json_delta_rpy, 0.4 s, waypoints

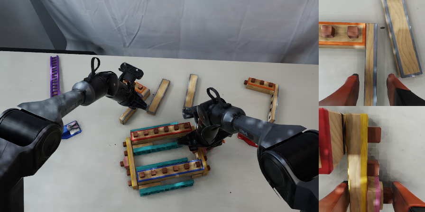R 331 -128 23, 2 -2 -100, 24 -97 2, 42. L 480 97 56, 39 -25 -88, -52 -86 1, 30. Camera -7 -9 758, 55 3 -83, 5 -100 0

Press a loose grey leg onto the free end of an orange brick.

{"right": {"position": {"x": 0.1, "y": -0.2, "z": 0.0}, "grip": 0.00}, "left": {"position": {"x": 11.4, "y": -3.3, "z": -1.3}, "rotation": {"roll": -0.4, "pitch": -2.6, "yaw": -0.3}}}
